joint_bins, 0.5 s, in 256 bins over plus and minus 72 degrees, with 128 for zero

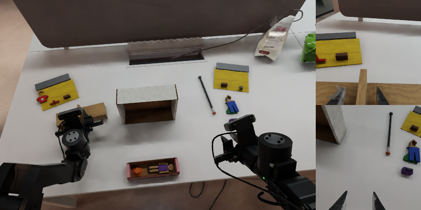R joints 10 73 49 -13 -4 -3, 376 -223 171, 76 21 -62, 27 -96 0, 27. L joints -6 131 59 64 -21 -2, 555 286 54, 96 23 -17, 23 -97 0, 34. Camera 164 0 748, 51 -3 -86, -6 -100 0

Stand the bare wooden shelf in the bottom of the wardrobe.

128 128 128 128 128 128 75 128 127 128 128 128 128 0
